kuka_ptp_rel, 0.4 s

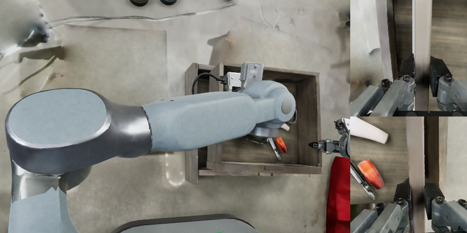R joints 8 5 -81 114 119 -35 43, 277 -411 216, 6 -8 -100, -7 -99 7, 14. L joints 3 -78 65 -85 -135 11 -70, 422 -96 190, 20 -9 -98, -7 -99 7, 14. Camera 296 195 871, 11 -22 -97, -2 -98 21

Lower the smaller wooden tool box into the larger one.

R: PTP_REL {A1 -2.10, A2 2.85, A3 -1.49, A4 -2.85, A5 -1.74, A6 3.16, A7 -2.22}
R: GRIP(0.0)
L: PTP_REL {A1 1.00, A2 -0.85, A3 1.99, A4 2.85, A5 1.22, A6 -0.29, A7 2.97}
L: GRIP(0.0)
